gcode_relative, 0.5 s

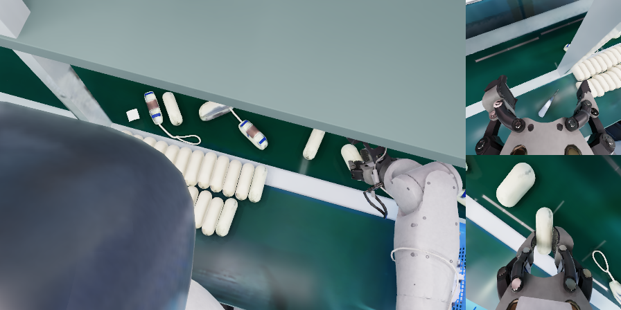R 483 -320 56, 38 33 -87, 63 -77 -2, 30. L 362 448 232, 77 -31 -57, -37 -93 1, 121. Camera 149 -101 961, 28 8 -96, 27 -96 0

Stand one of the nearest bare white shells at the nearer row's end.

T1 G91 G1 X-70.0 Y73.1 Z38.5 A-0.3 B0.0 C-14.0 S0.0
